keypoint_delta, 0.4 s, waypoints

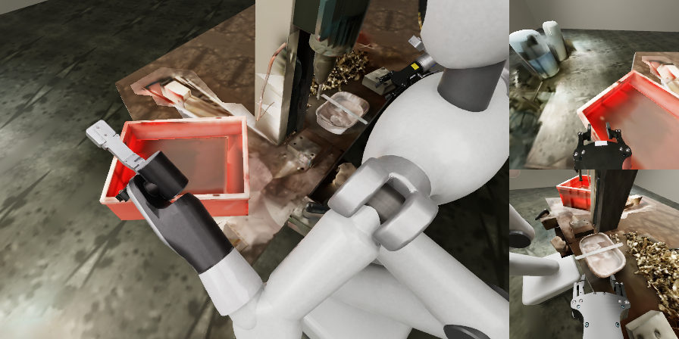R 484 668 858, -78 57 -26, -34 -4 94, 61. L -325 628 402, -61 71 37, 53 1 85, 38. Camera 788, 0 81 59, 100 0 0

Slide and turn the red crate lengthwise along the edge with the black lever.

R500500500502500496499500504 L430488496579530505541521544
